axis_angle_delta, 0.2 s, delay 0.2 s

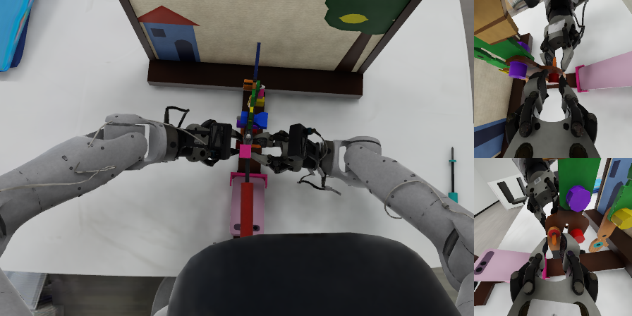R 377 -1 127, 12 99 -3, 98 -12 -16, 23. L 382 35 145, 10 -87 -49, -96 4 -28, 19. Camera 193 31 1072, 17 0 -99, 1 -100 0

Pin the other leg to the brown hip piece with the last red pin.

right rotation: -0.70 -0.60 -0.40 0.1; gripper: 3.6
left position: 0.0 -0.1 0.0; rotation: -0.58 0.11 -0.80 0.1; gripper: 0.0
